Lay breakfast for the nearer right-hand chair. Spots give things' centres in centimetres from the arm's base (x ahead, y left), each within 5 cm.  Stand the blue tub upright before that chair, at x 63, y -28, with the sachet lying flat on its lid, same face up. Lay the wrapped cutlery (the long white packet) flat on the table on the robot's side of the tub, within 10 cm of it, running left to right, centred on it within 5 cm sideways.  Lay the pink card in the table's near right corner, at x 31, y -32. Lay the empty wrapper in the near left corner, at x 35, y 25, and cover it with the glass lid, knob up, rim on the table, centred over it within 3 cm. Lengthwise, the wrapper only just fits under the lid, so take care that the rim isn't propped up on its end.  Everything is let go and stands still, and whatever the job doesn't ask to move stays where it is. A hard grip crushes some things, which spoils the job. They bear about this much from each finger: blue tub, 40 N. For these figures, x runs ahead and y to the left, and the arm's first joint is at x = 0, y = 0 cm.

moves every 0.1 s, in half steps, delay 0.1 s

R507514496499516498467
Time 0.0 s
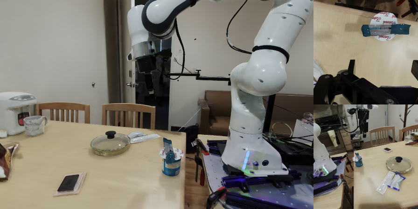C513 R498534411521598494498494400088e594425393

R512526492501532496467
R519540487501546496469
R521548487500552494479
R523552488501556496489
R523550488501556496500
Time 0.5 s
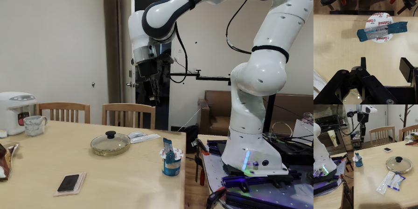C513 R501540409522597490475496403055e593425393

R523550488501558496500
R523548486498558494500
R523548486498558494500
R523548486498558494500
R523550486501558496500
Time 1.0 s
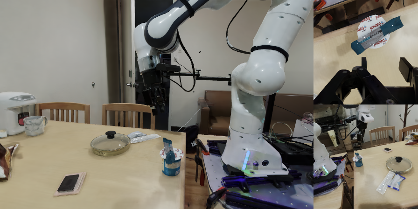C513 R505548406521596481444496417055e591425393

R523550486501558496500
R525548485498558494500
R525548485498558494500
R523548486496558495500
R523548486496558495500
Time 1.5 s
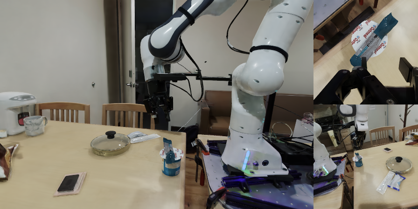C513 R508557403517595473419498441055e590425393

R523548488496558495500
R523548488497558497500
R519534494499542496500
R519532494499538498500
R515528495497538499500
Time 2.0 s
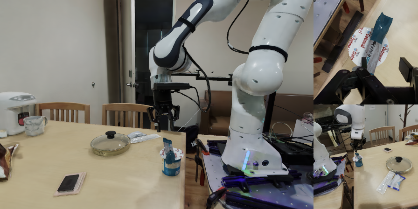C513 R511564401511594467406499467055e589425393

R513528496497538499500
R512522498497528499500
R511520501499524498500
R507518502499524498500
R507520502497526499500
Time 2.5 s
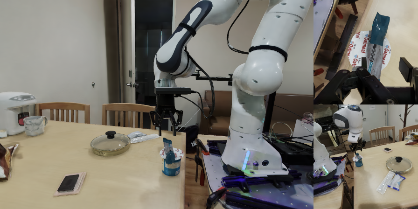C513 R512568400506593464402499482055e588425393

R509520501497526499500
R509522501497526499500
R509516501497522499500
R507510502499516498500
R505506503499510498500
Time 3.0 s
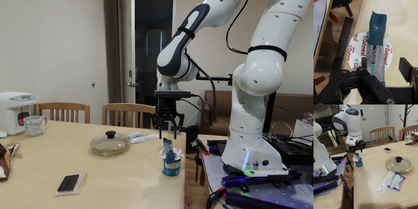C513 R513571399502593463400500493055e587425394

R503502503500508500500
R503502503500506500500
R503502503500506500500
R505502503
R505500503
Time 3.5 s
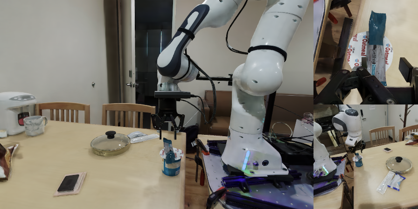C513 R513572399502593463400500496055e587425394

hold
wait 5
R499508503
R497518505
R499532504
R501544502
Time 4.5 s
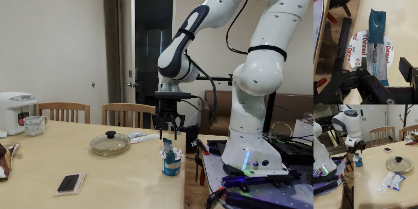C513 R513573400500593463400500499055e586425394

R502548499
R501548497
R499542496
R497538497
R495530497
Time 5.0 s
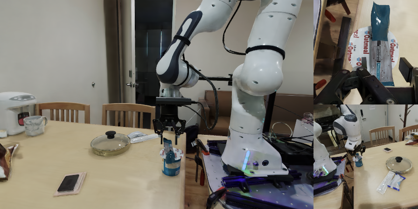C513 R515579400500593463400500500055e580425396

R493528498
R491526497
R489524497
R489522497
R489518497
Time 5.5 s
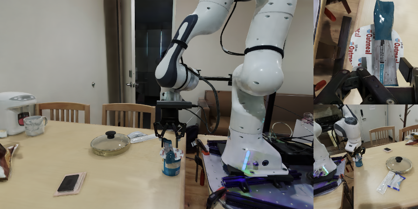C513 R515582400500593463400500499055e576425396

R487516498
R487512498
R487510498
R489510497
R489510497
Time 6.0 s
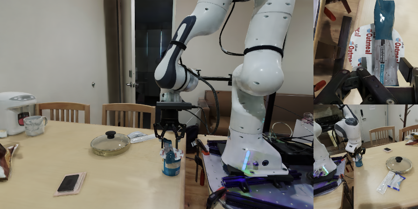C513 R515582400500593463400500499055e574426397

R491510499
R494508500
R496506501
hold
hold
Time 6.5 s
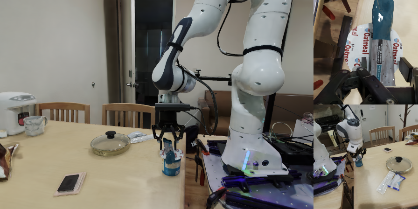C513 R514584400502593463400500496055e571426397

hold
hold
R502496499
R502496499
R502496499
R502496499
R502496499
R502496499
R502496499
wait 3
R504500499
